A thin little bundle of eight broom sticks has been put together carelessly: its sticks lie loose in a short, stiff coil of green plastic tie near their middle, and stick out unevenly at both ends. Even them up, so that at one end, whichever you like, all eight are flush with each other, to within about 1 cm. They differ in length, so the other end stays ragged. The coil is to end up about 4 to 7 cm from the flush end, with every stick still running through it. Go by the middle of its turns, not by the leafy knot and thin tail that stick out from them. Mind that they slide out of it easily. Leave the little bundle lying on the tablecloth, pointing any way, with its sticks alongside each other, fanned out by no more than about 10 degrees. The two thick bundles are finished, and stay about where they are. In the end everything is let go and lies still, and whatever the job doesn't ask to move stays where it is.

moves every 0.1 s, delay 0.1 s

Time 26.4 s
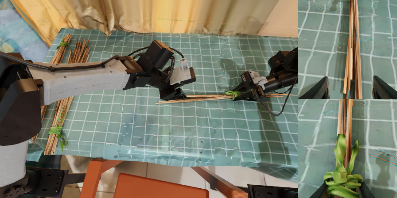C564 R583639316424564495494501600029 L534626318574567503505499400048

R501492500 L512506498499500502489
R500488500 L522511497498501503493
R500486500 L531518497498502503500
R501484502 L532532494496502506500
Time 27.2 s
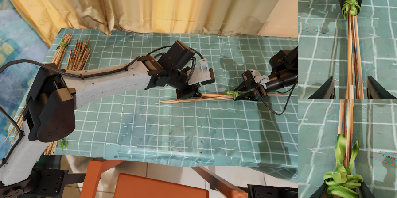C564 R583637316423564494494502600029 L550627318576565501500501400036

R501491504 L515522499497499503500
R501491504 L510519500498499502500
R501492504 L502520499497499503500
R501495502 L500520499497498503500
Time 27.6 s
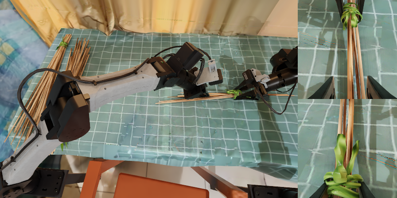C564 R583635316424564495494501600029 L556628318577564501500502400036

L500521499497498504500
L500521499497498504500
L500521499497499504500
L500522498497499504500
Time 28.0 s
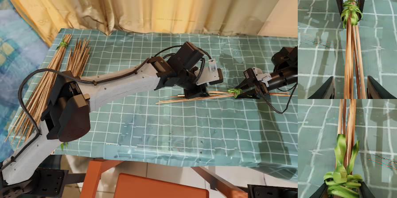C564 R584634316424564495494501600029 L556628318577564501500502400036

L499521497497499504500
L498514497498499503500
L500505498
L500498500
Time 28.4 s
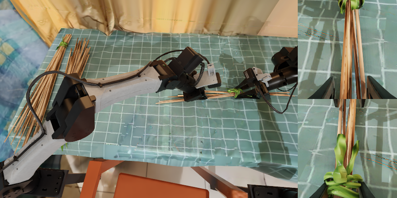C564 R584634317424564495494501600029 L556634318574567500501499400036

L500498501
L500498501
L500498501
L500498501
L500498501
L500498501
L500498501
L500498501
hold
L500497502500500499463
L500497503500500499463
